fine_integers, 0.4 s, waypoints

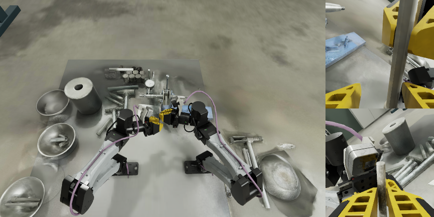R 192 -2 277, 28 95 -14, 82 -31 -49, 10. L 174 11 221, 25 -94 -22, -78 -33 53, 44. Camera -193 20 969, 52 -3 -85, -3 -100 2
19164,-210,27679,-16793,-6840,-9807,1030,17358,1090,22113,17607,-6709,8834,4439

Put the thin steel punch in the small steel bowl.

19249,-262,27561,-16853,-6832,-9790,0,17458,1016,23840,16967,-7063,9641,4390
